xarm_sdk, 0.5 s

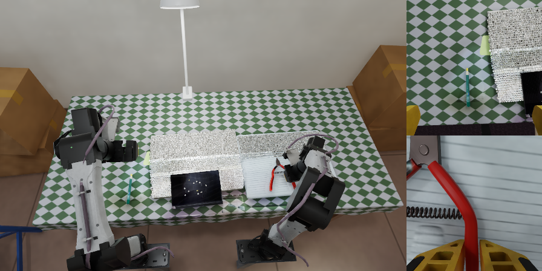R 268 -377 31, 11 3 -99, 17 -99 -1, 11. L 274 269 299, 45 -2 -89, -3 -100 1, 94. Camera -103 10 981, 53 -3 -85, -4 -100 0
right.set_servo_cartesian([268.1, -377.3, 31.1, -179.4, -6.3, 9.6])
right.set_gripper_position(96)
left.set_servo_cartesian([274.3, 268.7, 299.0, 179.6, -26.9, -1.4])
left.set_gripper_position(850)

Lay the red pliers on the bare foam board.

right.set_servo_cartesian([271.9, -376.0, 61.8, -179.6, -7.0, 9.7])
right.set_gripper_position(0)
